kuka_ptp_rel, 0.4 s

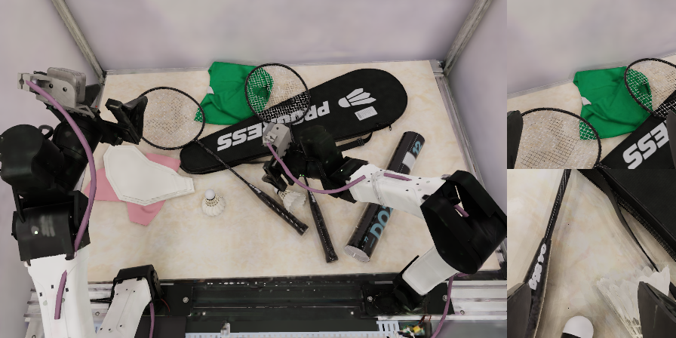R joints 40 90 49 11 -17 -14, 306 7 119, 43 76 -49, 88 -47 5, 60. L joints 8 44 75 -25 25 0, 256 271 471, 96 -29 8, -28 -96 -3, 86. Camera -158 20 953, 48 3 -88, 0 -100 -4

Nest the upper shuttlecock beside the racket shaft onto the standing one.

R: PTP_REL {A1 -6.45, A2 5.08, A3 5.81, A4 -7.68, A5 -8.26, A6 -8.01}
R: GRIP(59.5)
L: GRIP(86.5)
